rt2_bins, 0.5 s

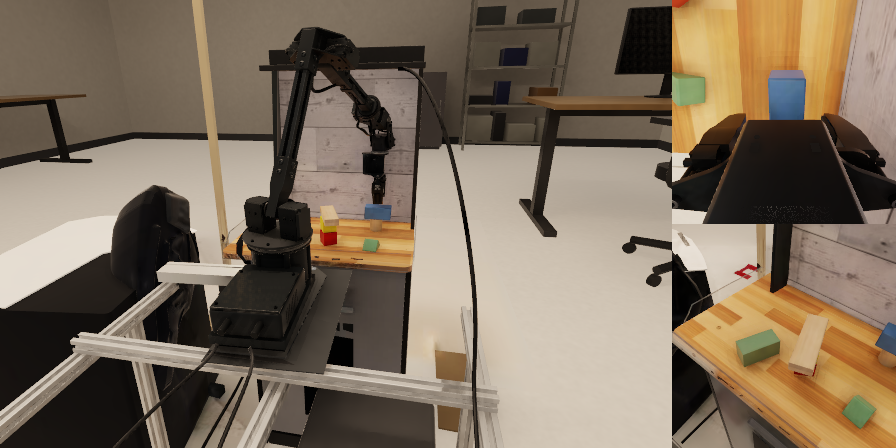R 350 -126 86, -1 -1 -100, 100 0 -1, 51. Camera -522 -177 341, 92 16 -35, 17 -99 -1

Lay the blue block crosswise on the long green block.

0 127 131 111 128 129 129 0
